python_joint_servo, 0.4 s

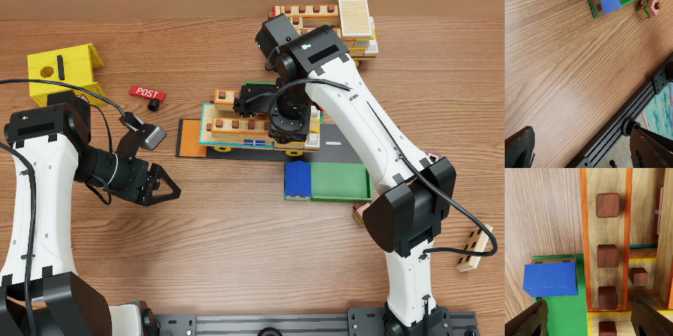R joints 30 125 124 -87 -5 -53, 366 -30 172, 1 10 -99, 99 -14 -1, 56. L joints 11 89 76 -90 39 40, 237 187 208, -4 -65 -76, -40 -68 61, 65. Camera 18 44 908, 34 -2 -94, -3 -100 1
right.servo_j([0.517, 2.181, 2.169, -1.516, -0.091, -0.930])
right.gripper.move(0.056)
left.servo_j([0.199, 1.554, 1.332, -1.572, 0.682, 0.698])
left.gripper.move(0.065)

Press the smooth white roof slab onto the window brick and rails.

right.servo_j([0.493, 1.791, 1.834, -1.443, -0.060, -0.636])
right.gripper.move(0.051)
